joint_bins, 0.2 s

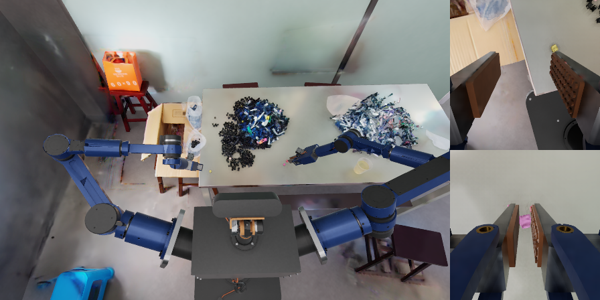R joints -19 8 -115 102 34 -17, 413 -298 61, 27 38 -88, 81 -59 -1, 10. L joints -13 35 -126 101 -70 102, 349 203 142, 41 -11 -91, -26 -97 0, 44. Camera -177 42 1191, 50 1 -86, -1 -100 -2

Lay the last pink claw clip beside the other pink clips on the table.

118 136 132 120 119 130 0 128 128 128 128 128 128 151
